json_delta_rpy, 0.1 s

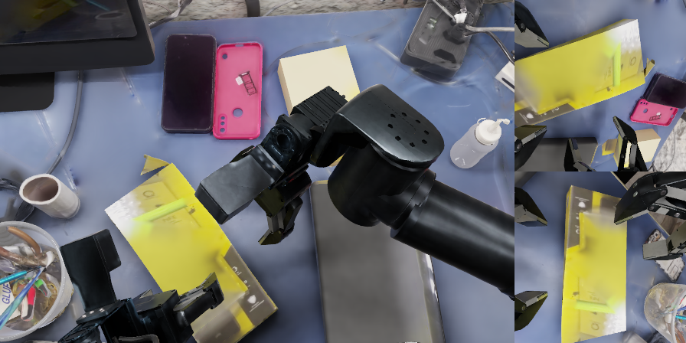R 324 7 78, -26 37 -89, 81 59 0, 81. L 225 92 97, 46 -33 -83, 12 -90 42, 90. Camera 153 4 860, 28 -2 -96, -7 -100 0

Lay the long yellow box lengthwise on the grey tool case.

{"right": {"position": {"x": -0.2, "y": -1.0, "z": 0.0}, "grip": 0.75}, "left": {"position": {"x": -0.5, "y": -0.9, "z": 0.1}, "grip": 0.84}}
